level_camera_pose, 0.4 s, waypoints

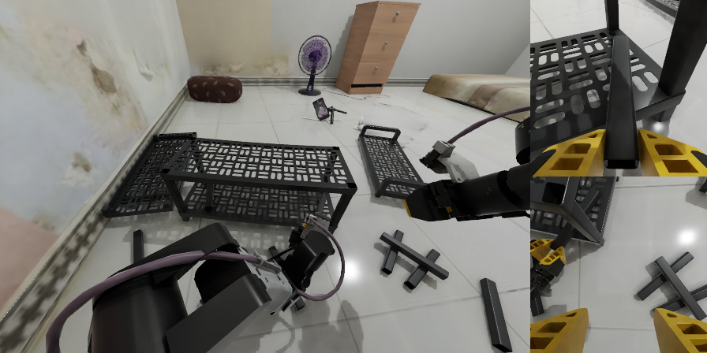R 333 274 229, -12 88 47, 99 5 15, 47. L 160 471 297, 43 34 84, 89 2 -46, 22. Camera 547, 2 65 76, 100 -3 0
R583568307488588547599505515047 L540618324543534584589502454022

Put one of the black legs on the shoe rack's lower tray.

R615595303466577554587505548046 L507611320521532592598498479000
